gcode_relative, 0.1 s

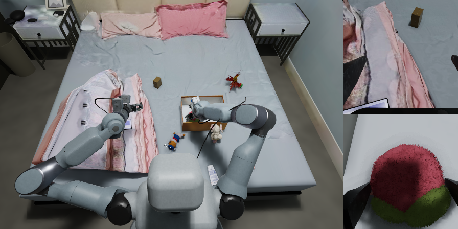R 582 -159 20, 38 4 -93, 24 -97 5, 91. L 543 215 288, 81 -12 -57, -13 -99 2, 101. Camera -92 5 1153, 53 -1 -85, -4 -100 -2

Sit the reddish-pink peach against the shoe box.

T1 G91 G1 X1.4 Y-1.0 Z0.7 A0.0 B-0.1 C-0.2 S49.3
